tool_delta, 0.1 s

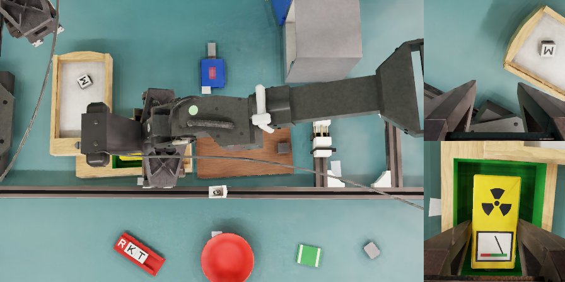R -117 770 129, -38 93 -1, -4 0 100, 40. L -260 640 311, 6 100 4, 51 0 -86, 36. Camera 804, -1 98 18, 100 1 0

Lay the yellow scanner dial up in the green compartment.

R497502502500499499460 L500500500500500500499
